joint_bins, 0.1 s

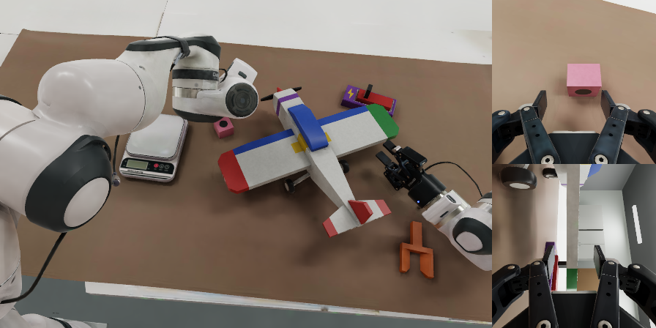R joints 3 11 -16 -158 128 93 101, 508 -313 84, 76 65 0, 0 0 100, 50. L joints -38 28 8 -105 68 148 -106, 686 141 46, 65 27 -71, 37 -93 -2, 69. Camera -4 8 856, 49 3 -87, 9 -100 2

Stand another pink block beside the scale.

128 128 128 128 128 128 128 144 129 130 128 130 128 129 128 198
